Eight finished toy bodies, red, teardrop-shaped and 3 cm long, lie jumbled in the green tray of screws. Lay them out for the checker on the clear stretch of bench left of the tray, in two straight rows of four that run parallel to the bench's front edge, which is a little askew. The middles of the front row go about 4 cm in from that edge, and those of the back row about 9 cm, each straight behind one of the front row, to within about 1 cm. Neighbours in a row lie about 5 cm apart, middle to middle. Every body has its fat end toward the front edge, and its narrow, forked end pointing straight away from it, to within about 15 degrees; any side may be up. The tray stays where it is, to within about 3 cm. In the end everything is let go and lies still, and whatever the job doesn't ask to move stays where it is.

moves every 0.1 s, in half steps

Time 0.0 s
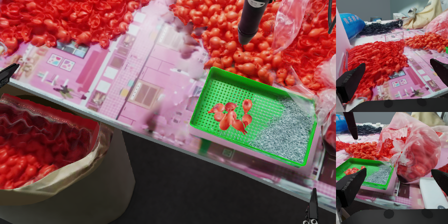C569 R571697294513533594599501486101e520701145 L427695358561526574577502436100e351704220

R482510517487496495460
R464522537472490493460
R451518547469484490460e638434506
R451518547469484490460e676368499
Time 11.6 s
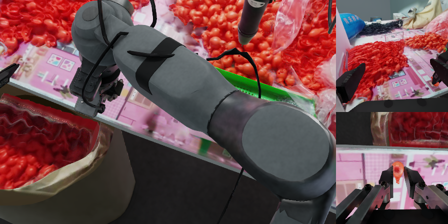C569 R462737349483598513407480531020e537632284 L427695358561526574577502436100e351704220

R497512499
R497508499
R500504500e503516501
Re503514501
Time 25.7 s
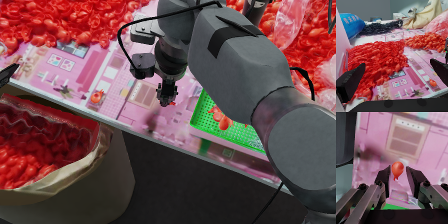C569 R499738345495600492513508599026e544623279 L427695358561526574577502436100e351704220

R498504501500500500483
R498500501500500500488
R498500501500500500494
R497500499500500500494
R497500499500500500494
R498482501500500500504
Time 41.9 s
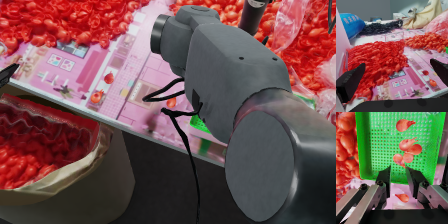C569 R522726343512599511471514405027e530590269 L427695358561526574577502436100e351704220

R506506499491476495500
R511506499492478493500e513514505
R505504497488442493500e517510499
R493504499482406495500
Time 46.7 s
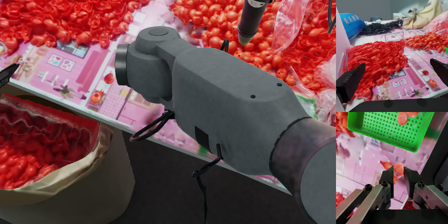C569 R502723339502598518488518402019e546597265 L427695358561526574577502436100e351704220

R494500501507604519490e423440505
R512494507507616514490e398422504
R522492509509634515490e403432501
R526494508509650515490e419448501
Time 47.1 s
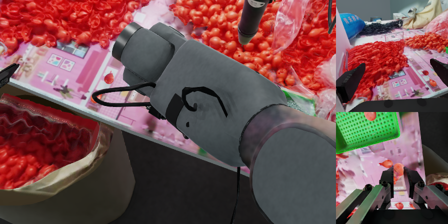C569 R499724340499598520437515424019e536590266 L427695358561526574577502436100e351704220

R498494505509622514490e435466504
R469494499506594513490e451480508
R445496495504564509490e466494512
R430498502503538507490e480508518
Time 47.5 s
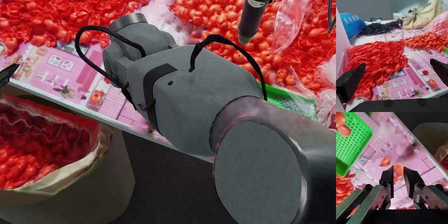C569 R493723341503597523407511465019e529588268 L427695358561526574577502436100e351704220

R420500509504516509490
R450500510503508507490
R457502511503510505490e513530518
R452506516503516505490e522546527
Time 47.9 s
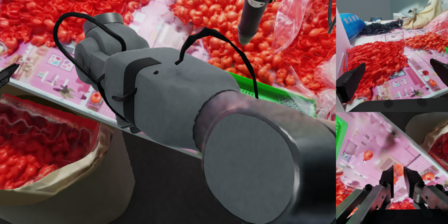C569 R483723343501597525404508474019e528592272 L427695358561526574577502436100e351704220

R444516513500516509490
R457522511499516507490
R472526511496516506490e517556527
R477528507494516507490e521558526
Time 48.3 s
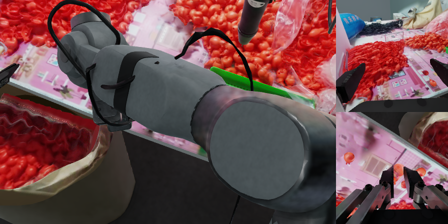C569 R476728344499597523401503486019e530602277 L427695358561526574577502436100e351704220

R483526506494518507490
R488524503494518505490
R494522505491516504490e515554517
R495522504488516503490e522564518
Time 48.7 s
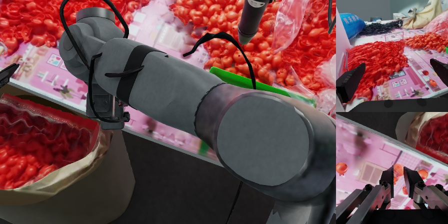C569 R474733344499598518400500498019e531611281 L427695358561526574577502436100e351704220

R492520502486518504490
R493516503486514504490
R496512506489510501490e506550513
R500512504494506501490e518556509
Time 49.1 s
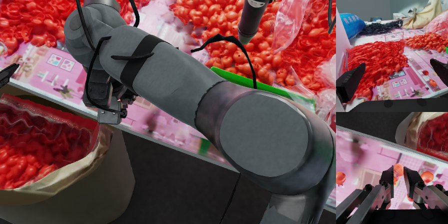C569 R474736344500600509400499507019e532620284 L427695358561526574577502436100e351704220

R492514502
R499514503
R499508503e510524502
R500504500e509522500
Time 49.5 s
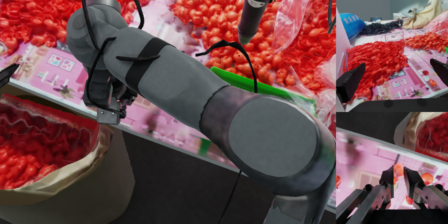C569 R474738344499600509400498507019e534625284 L427695358561526574577502436100e351704220

R499504498
R500504500
R500504500
R500504500
R500504500
R500504500
R500504500500500500514
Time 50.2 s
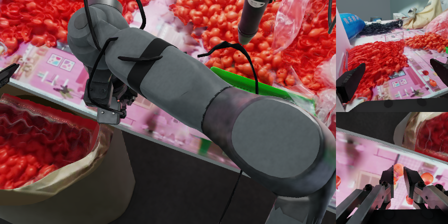C569 R474738344498600509400498508019e535626284 L427695358561526574577502436100e351704220

R500504500500500500512
R500500500500500500509
R501494502e514528498
R502472499e520518495
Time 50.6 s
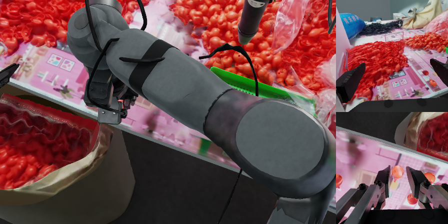C569 R474737344499600508400499508029e537628284 L427695358561526574577502436100e351704220

R496452495
R514436493504502500500
R538430491509504496500
R559456484507504497500
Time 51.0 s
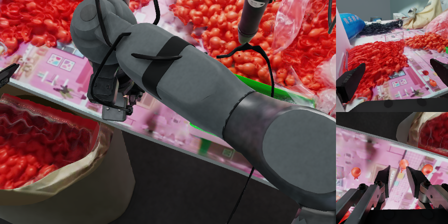C569 R480726342500599512401499510029e543623280 L427695358561526574577502436100e351704220

R561480480506502499500
R569494478505504497500
R542496485
R542498485504502498500
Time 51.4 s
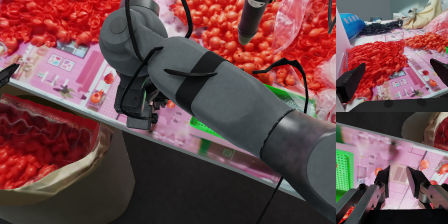C569 R491725339502599515401500512029e552621273 L427695358561526574577502436100e351704220

R558498482505502497500
R564498481505504497500e540482459
R559498479505504497500e538480458
R568498479507504497500
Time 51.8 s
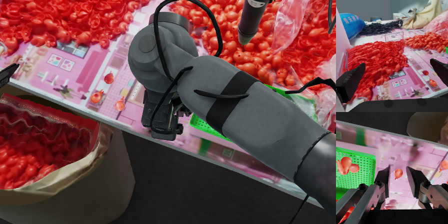C569 R504724336504598519401501515029e560618265 L427695358561526574577502436100e351704220

R542500487
R532500487504502498500
R541498488507504497500
R549498486508506498500
